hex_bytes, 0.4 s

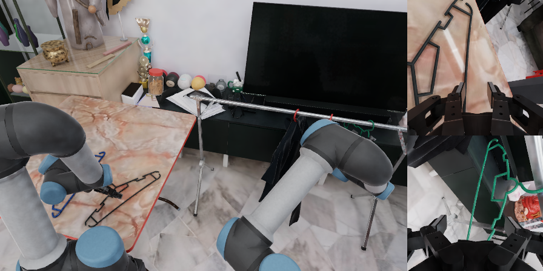R 783 926 982, 54 60 59, 59 -77 25, 85. L -361 918 699, 67 73 9, 65 -54 -54, 33. Camera 1710, 0 65 76, 100 0 0

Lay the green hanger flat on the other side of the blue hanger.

7BC7AC84D7BE7FC7A50058008008008008008009B4
